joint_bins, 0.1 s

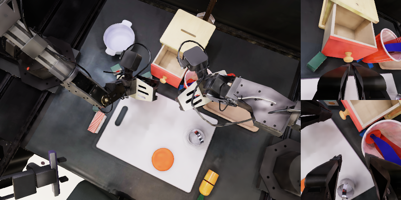R joints -10 2 20 -6 46 30, 78 -48 140, 14 36 -92, 82 -56 -9, 40. L joints -12 12 35 -105 -52 17, 81 58 88, 68 -43 -59, -10 -86 51, 2. Camera -118 -12 717, 21 10 -97, 42 -91 0

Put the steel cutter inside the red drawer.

134 125 132 126 132 135 191 128 128 128 128 128 128 8
